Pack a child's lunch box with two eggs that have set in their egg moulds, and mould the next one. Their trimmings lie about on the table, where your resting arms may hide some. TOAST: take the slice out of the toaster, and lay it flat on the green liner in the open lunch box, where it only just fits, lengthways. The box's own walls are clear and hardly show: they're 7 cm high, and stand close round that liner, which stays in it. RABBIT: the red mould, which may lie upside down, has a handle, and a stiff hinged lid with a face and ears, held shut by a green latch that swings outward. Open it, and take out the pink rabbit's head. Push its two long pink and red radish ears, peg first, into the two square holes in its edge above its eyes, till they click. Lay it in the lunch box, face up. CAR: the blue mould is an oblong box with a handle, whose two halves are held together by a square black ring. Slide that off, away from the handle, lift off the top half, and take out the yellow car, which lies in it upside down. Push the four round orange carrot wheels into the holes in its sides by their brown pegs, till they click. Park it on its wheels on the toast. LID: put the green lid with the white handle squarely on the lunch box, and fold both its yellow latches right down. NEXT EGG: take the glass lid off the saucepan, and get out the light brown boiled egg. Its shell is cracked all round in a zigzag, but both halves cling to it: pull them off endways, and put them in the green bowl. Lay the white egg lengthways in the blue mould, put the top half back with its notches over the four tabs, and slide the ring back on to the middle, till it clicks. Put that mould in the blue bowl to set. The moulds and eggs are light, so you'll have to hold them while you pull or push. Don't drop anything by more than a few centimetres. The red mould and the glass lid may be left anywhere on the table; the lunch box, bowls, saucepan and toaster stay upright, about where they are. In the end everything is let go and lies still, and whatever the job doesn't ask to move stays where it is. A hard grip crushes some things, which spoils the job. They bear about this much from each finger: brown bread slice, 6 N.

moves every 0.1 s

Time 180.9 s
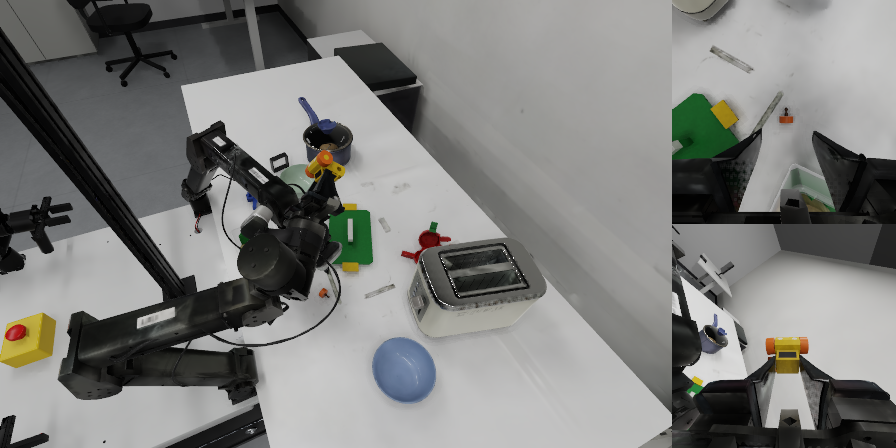C550 R498595355523477595549419469029 L492687356527594479438501421066

hold
hold
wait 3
L503508498500500501471
L505515496500500501471
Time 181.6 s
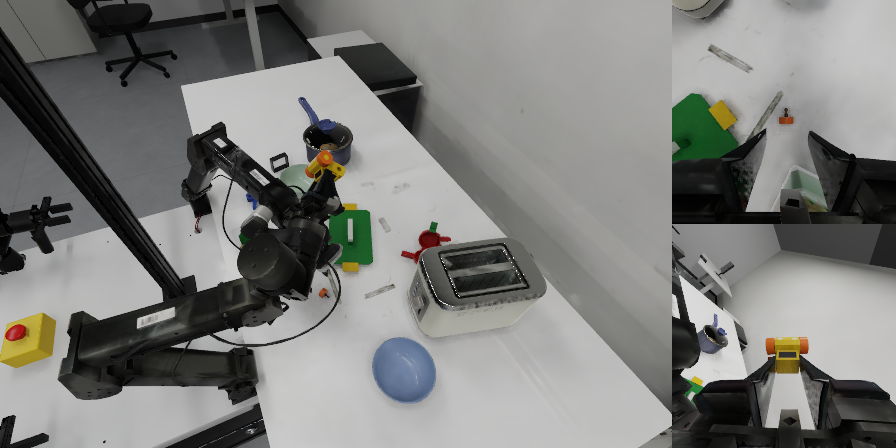C550 R498595355523477595549419469029 L492690355527594480438501421048

L505516496500500501483
L505511497
L504509497
L503509498
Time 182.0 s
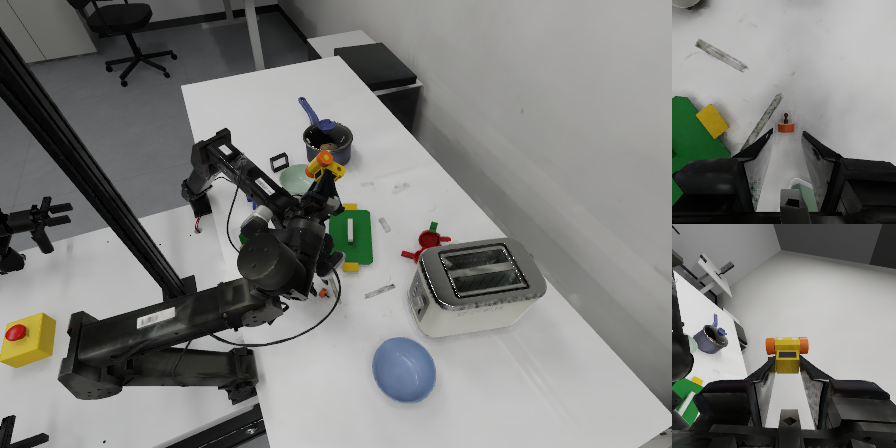C550 R498595355523477595549419469029 L494694354527594480438501421039

L502507499
L503506499
L503506498
L503507498
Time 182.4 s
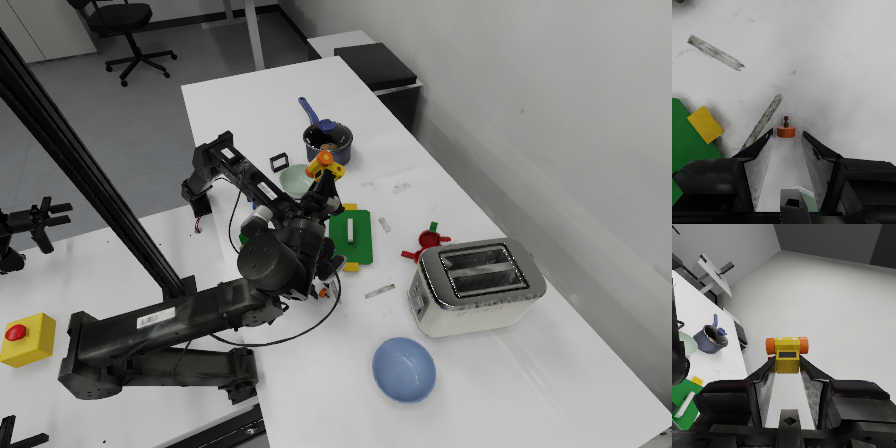C550 R498595355523477595549419469029 L494697354527594480438501421039

L503506499
L502503499
hold
hold
